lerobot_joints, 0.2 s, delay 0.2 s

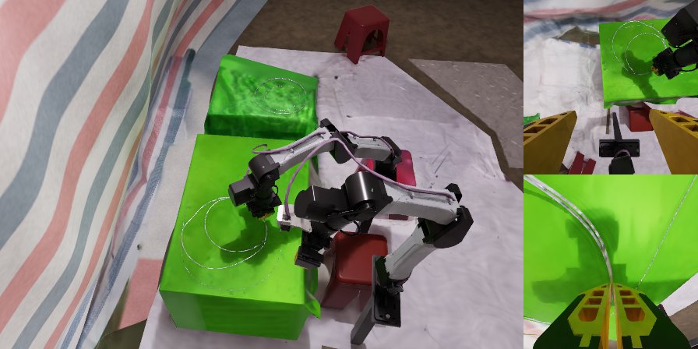R joints 36 149 141 -83 0 94, 400 63 39, -1 0 -100, -85 -53 1, 4. L joints 14 77 98 -84 7 10, 272 275 302, 45 -2 -89, 2 -100 3, 94. Camera 283 762 1192, 10 -60 -80, -99 -17 0
{"right_j1.pos": 36.2, "right_j2.pos": 149.2, "right_j3.pos": 141.5, "right_j4.pos": -82.6, "right_j5.pos": 0.0, "right_j6.pos": 94.1, "right_grip.pos": 4, "left_j1.pos": 13.8, "left_j2.pos": 77.4, "left_j3.pos": 97.9, "left_j4.pos": -84.4, "left_j5.pos": 7.2, "left_j6.pos": 10.4, "left_grip.pos": 100}

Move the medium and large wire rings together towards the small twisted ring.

{"right_j1.pos": 33.4, "right_j2.pos": 139.5, "right_j3.pos": 122.8, "right_j4.pos": -74.3, "right_j5.pos": 0.0, "right_j6.pos": 91.3, "right_grip.pos": 0, "left_j1.pos": 13.8, "left_j2.pos": 77.4, "left_j3.pos": 97.9, "left_j4.pos": -84.4, "left_j5.pos": 7.2, "left_j6.pos": 10.4, "left_grip.pos": 100}
